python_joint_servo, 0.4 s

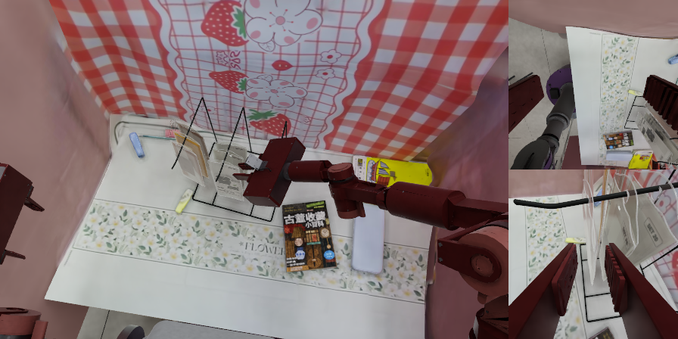R joints 48 98 -55 -99 -103 16 -122, 477 46 256, 20 72 -67, 96 -27 -1, 22. L joints 75 -69 -88 -116 -157 74 -98, 227 441 385, 1 1 -100, 100 -1 1, 92. Camera 85 -44 1146, 41 6 -91, 14 -99 0
right.servo_j([0.845, 1.712, -0.959, -1.719, -1.797, 0.271, -2.130])
right.gripper.move(0.022)
left.servo_j([1.311, -1.196, -1.539, -2.029, -2.738, 1.288, -1.710])
left.gripper.move(0.092)

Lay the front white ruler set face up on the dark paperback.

right.servo_j([0.784, 1.708, -0.915, -1.689, -1.805, 0.208, -2.156])
right.gripper.move(0.021)
